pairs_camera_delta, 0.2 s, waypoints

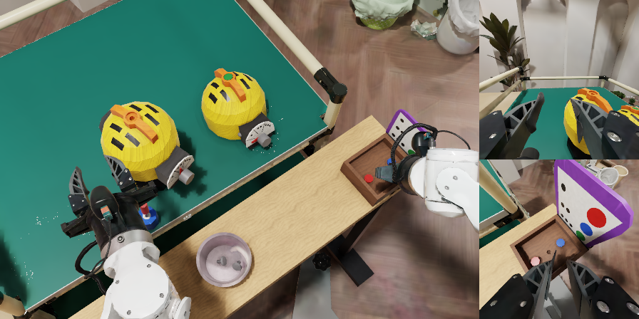R 335 22 1022, 1 -3 100, 100 5 -1, 26. L -235 16 786, -45 -70 55, 89 -42 18, 44. Camera 964, 0 -43 -90

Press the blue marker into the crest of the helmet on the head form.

R: position x=+2 y=+2 z=+3 rotation rx=-0.3 ry=+0.3 rz=-0.2 grip=-1 | L: position x=-20 y=+25 z=+1 rotation rx=-1.2 ry=-0.2 rz=+1.8 grip=+1
